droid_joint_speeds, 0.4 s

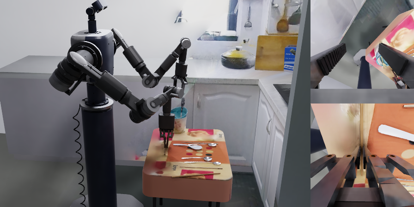R joints -42 100 27 -64 39 96 -30, 397 0 22, -1 1 -100, 100 -1 -1, 6. L joints -130 -106 88 -102 23 146 -31, 446 412 221, -9 1 -100, 65 -75 -7, 74. Camera 521 -1772 926, -10 93 -34, 99 11 0

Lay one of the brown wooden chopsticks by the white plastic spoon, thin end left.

[0.00, -0.01, 0.00, 0.00, 0.00, -0.01, 0.00, 0.72, 0.00, 0.00, 0.00, 0.00, 0.00, 0.00, 0.00, 0.02]
